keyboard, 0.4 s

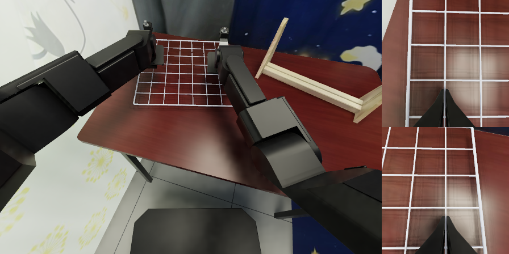R 106 446 533, -2 77 64, 100 2 1, 2. L -142 436 531, -2 87 49, 100 2 1, 2. Base. Camera 476, 0 86 51, 100 0 0

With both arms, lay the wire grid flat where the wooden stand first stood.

R> d2 f6 w7 l1 x2 L> d1 f12 w4 q1 l1 x2 B 0 0 0.1
